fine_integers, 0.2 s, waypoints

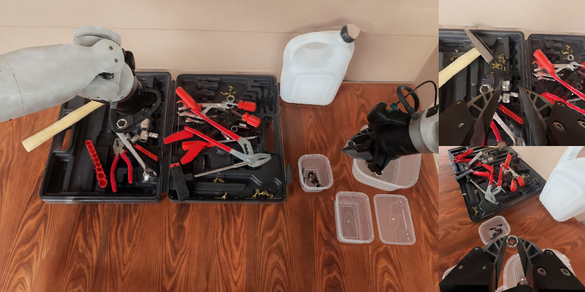R 493 -285 117, 20 52 -83, 92 -40 -3, 18. L 543 185 103, 31 -6 -95, 7 -99 8, 34. Camera 109 -48 788, 47 6 -88, 12 -99 0
49306,-28477,11656,-22759,-14731,-6743,1759,54320,18477,10284,30323,1235,4813,3374

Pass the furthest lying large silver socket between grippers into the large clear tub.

50988,-34662,11840,-24548,-14775,-5301,0,54595,19421,7102,31054,1623,5202,3340
